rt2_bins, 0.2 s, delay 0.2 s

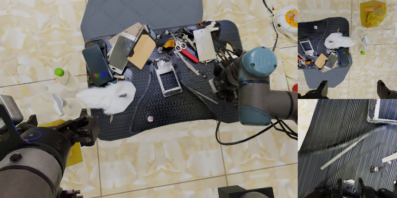R 464 -168 27, 0 -1 -100, 95 31 -1, 31. L 375 296 425, 47 1 -88, 0 100 1, 88. Camera 329 161 915, 12 -8 -99, -11 -99 6

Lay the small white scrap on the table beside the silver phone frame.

0 128 128 128 128 128 128 168 128 128 128 128 128 128 0
